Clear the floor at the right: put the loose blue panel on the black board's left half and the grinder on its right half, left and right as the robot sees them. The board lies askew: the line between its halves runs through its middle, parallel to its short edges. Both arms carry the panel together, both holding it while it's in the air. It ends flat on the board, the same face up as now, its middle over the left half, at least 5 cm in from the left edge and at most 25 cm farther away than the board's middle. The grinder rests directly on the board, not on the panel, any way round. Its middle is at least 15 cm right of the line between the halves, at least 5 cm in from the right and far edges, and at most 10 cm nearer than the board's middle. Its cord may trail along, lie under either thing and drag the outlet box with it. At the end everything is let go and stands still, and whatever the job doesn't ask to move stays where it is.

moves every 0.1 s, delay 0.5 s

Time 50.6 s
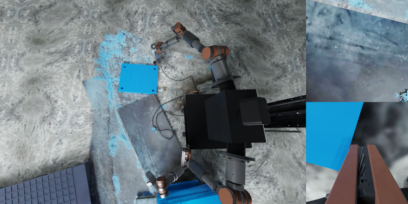C578 R513868446500600501477499597000e565737446 L494790154471596500440481578072e562773184

R512496503
R514497503
R513497503
R513500503
R513503503
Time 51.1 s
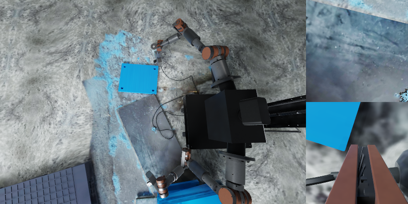C578 R515863446499600501475499597000e567732450 L494790154471596500440481578072e562773184

R514503503
R513503503
R510503502
R506505501
R503508501
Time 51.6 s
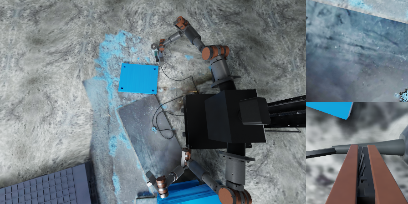C578 R522862447499600501475499597000e569728453 L494790154471596500440481578072e562773184

R502508502
R502508500
R502507500
R501506500
R501505500
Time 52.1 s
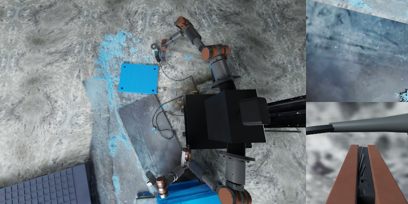C578 R526864448500600501475499597000e571728454 L494790154471596500440481578072e562773184

R501503500
R500503501
R500504500
R500504500
R500504500
